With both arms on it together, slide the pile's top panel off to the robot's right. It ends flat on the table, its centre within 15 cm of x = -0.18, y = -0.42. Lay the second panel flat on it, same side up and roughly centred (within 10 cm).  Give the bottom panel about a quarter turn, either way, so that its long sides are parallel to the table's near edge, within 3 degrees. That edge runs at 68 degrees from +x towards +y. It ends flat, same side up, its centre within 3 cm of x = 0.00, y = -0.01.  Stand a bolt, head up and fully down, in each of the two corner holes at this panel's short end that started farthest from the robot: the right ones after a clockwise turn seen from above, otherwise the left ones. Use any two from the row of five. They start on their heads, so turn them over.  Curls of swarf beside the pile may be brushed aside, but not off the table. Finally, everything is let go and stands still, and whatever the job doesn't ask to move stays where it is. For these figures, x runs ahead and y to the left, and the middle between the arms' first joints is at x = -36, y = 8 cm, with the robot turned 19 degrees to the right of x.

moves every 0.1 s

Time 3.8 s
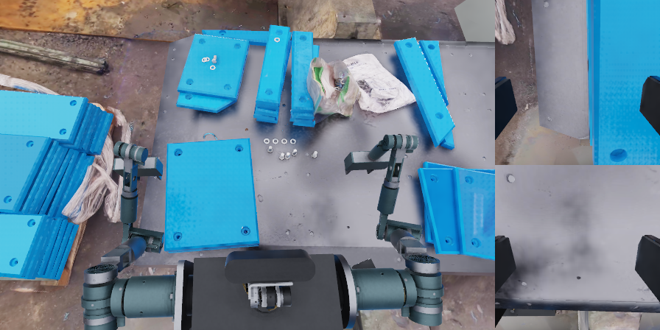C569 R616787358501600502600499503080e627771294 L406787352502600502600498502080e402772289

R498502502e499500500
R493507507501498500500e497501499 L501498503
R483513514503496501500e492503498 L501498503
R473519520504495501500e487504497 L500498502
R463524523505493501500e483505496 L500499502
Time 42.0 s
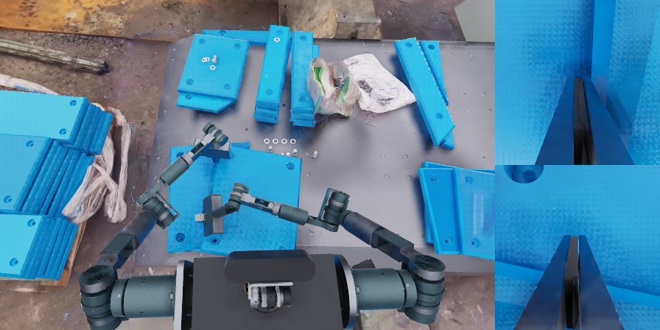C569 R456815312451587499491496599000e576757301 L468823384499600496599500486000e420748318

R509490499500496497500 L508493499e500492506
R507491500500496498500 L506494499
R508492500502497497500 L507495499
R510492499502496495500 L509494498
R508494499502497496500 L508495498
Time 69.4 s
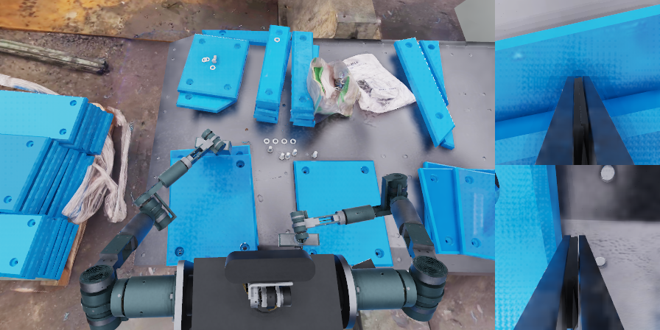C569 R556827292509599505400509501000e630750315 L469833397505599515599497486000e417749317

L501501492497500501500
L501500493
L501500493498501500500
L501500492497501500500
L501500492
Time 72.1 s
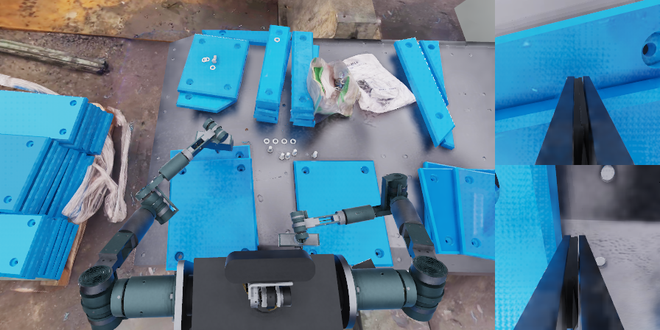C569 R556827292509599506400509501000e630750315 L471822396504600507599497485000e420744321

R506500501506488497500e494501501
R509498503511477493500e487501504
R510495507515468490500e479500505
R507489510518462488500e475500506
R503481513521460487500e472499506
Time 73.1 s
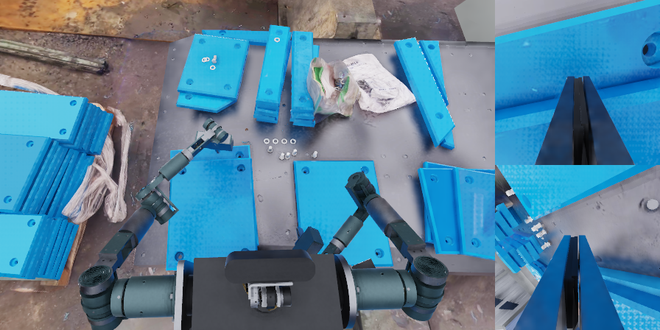C569 R556807304496566575458567438000e608749319 L471822396504600507599497485000e420744321

R494484501509489497500e489498502
R497494500503496498500e495499501
hold
hold
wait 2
R500502500e501502499
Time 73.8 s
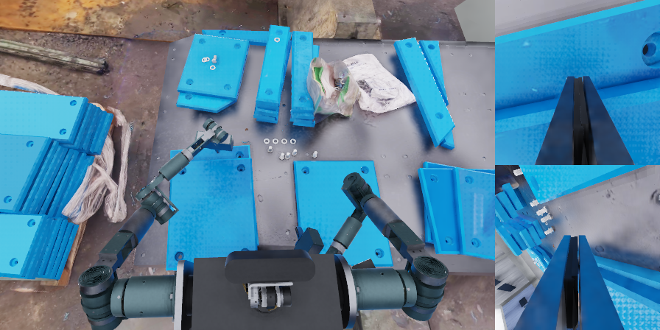C569 R555804304492562578464571439000e605749318 L471822396504600507599497485000e420744321

R497506500502501500500e500508494
R495512500504502500500e500517487
R494518498506502499500e501524479
R494522496507503497500e500529472
R495525493508503496500e500533466
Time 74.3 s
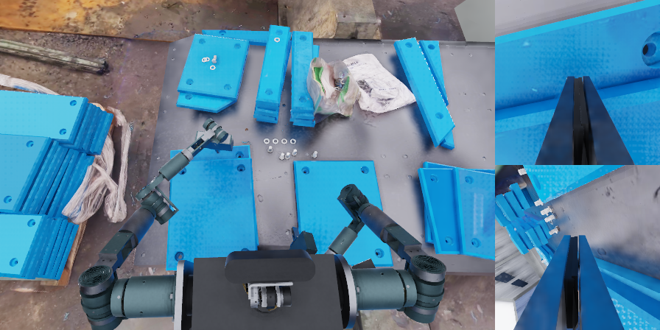C569 R552812304496553585463578449000e606759308 L471822396504600507599497485000e420744321

R497526488510503495500e501535459
R500526482511502493500e501535453
R502525476511501491500e501533448
R503522470512500490500e501530444
R503518463512498490500e500526442
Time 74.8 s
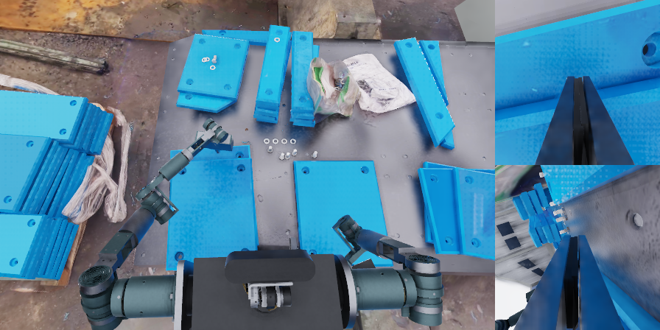C569 R552823294504532595474592470000e606776283 L471822396504600507599497485000e420744321

R503513458512496489500e500521441
R503507455512495489500e501516442
R502503453511495489500e500511444
R500500453509495490500e500507449
R499497457508494492500e500504455
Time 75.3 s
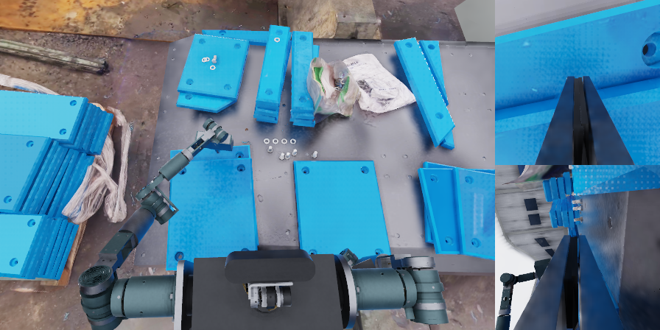C569 R553825272499510599493599490000e607783256 L471822396504600507599497485000e420744321

R499496463507495494500e500501464
R499497472505496495500e500500473
R499498483502498497500e500500484
R500499493e500500494
hold
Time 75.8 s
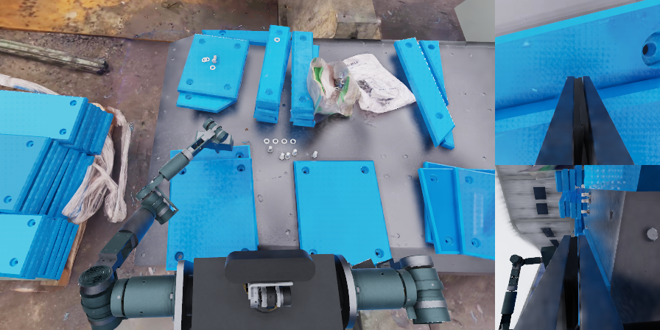C569 R553824262495504600499600496000e607783246 L471822396504600507599497485000e419744321

hold
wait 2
L499500498e497503499
L497499494499500498500e492507496
L493498489498500496500e486513492
L488497485497501494500e480518488
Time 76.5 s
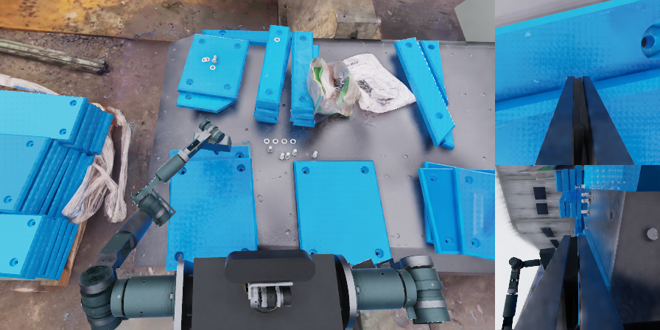C569 R553824262495504600499600496000e607783246 L469820393508600505599493485000e415747318

L482494482497500493500e476521484
L475491480498500493500e472523480
L469488479498500494500e470523477
L463485478499499495500e469522475
L459482478501499495500e468521472
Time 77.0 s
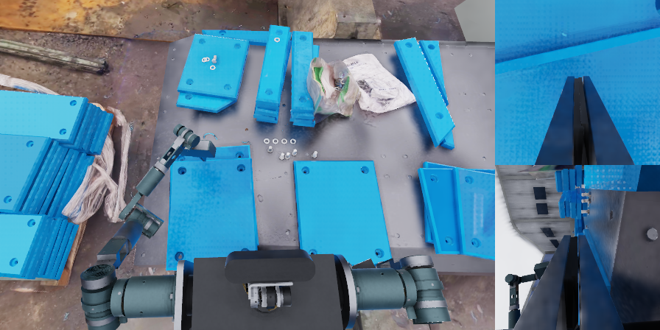C569 R553824262495504600499600496000e607783246 L455813382519598502597481485000e401758307

L457482477501500496500e469519471
L456482477502500498500e472515472
L460482479503500499500e475512474
L466484481e479509478
L474488485502500500500e485506483
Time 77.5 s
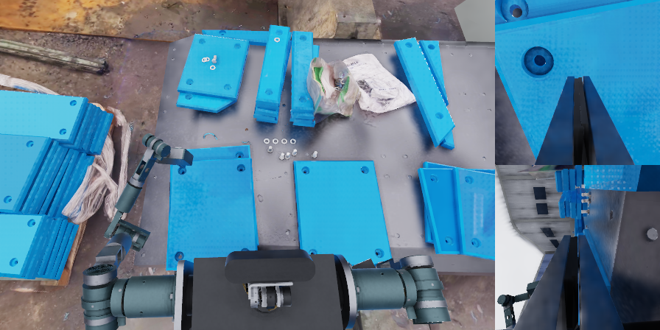C569 R553824262495504600499600496000e607783246 L435804370522597506596479484000e389765295

L484493491e490504489
L494498497e496501496
hold
hold
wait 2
L498504493e502506492
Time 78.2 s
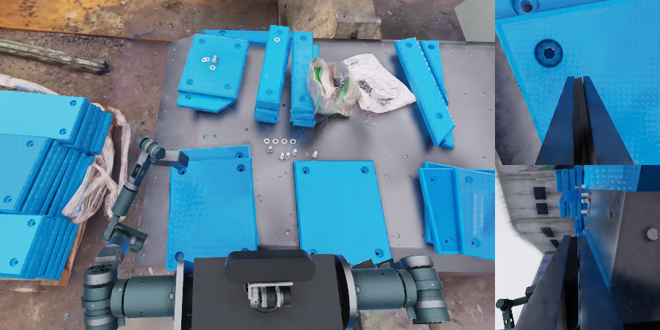C569 R553824262495504600499600496000e607783246 L432803368522597507597479484000e387767289

L490516476498498499500e509519473
L479530453495494498500e516532449
L468539434493491499500e521536431
L462539424491489501500e523530425
L463533427491489502500e521520433
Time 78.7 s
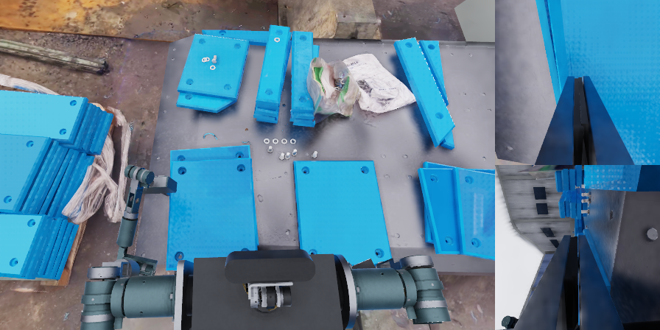C569 R553824262495504600499600496000e607783246 L417818340521598500598479499000e395780265

L475521449494493502500e514511454
L490508478497497501500e506504481
L499501496
hold
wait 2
L500506500
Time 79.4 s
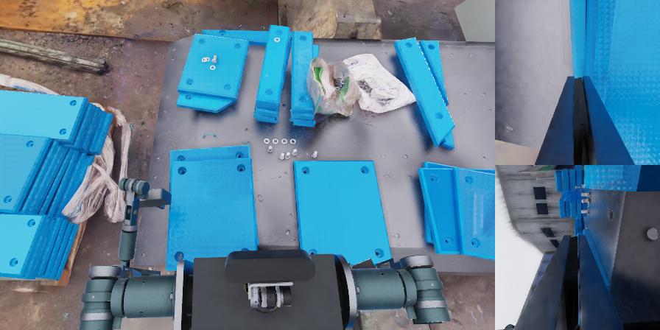C569 R553824262495504600499600496000e607783246 L413822330520598497598480505000e399782254

L501512500
L501514500
L501515500
L500510500
L501510499e508501497
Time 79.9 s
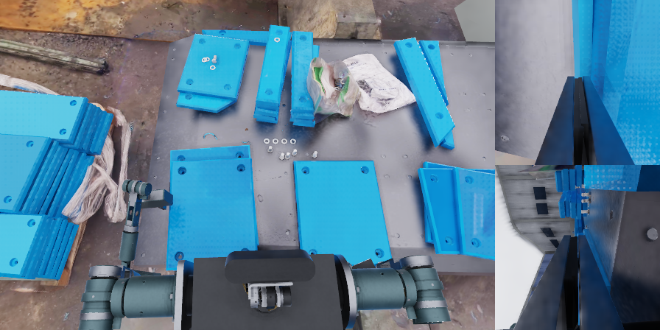C569 R553824262495504600499600496000e607783246 L413828331520598497598480505000e399783252

L501513500e509502496
L502514500
L501514500
L501510499
L502504499
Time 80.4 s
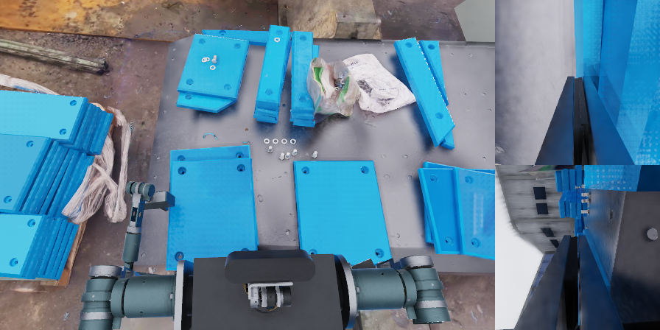C569 R553824262495504600499600496000e607783246 L414834331520598497598480505000e402783251

L503500500
L505499501
L505499500e509501501
R500500500500499500540e505500497 L504499500e510501501
R500500500500500500540e505500496 L504499500
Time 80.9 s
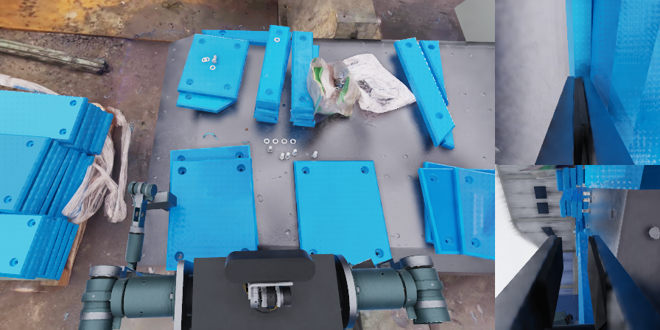C569 R553823262494504600499600496028e608783245 L416834331520598497598481505000e404784251

R501501500500500500540 L504499500
R500500500500500500526 L503499500
R500500500500500500515 L504499501
L505499500
L505499500
